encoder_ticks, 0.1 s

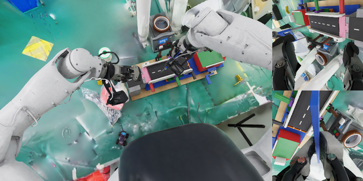R joints 51 -54 -56 -92 -62 -56 -10, 468 -228 285, 9 19 -98, 80 57 19, 6. L joints -14 -55 11 -89 118 -21 51, 410 -14 313, -15 -69 -71, 11 70 -70, 70. Camera 193 25 1044, 21 -5 -98, -25 -97 0
2633,1438,1407,1006,1347,1406,1936,6,1890,1421,2172,1032,3392,1807,2625,70

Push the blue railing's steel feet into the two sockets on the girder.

2627,1328,1349,1056,1555,1413,2083,0,1890,1421,2172,1032,3392,1807,2625,70
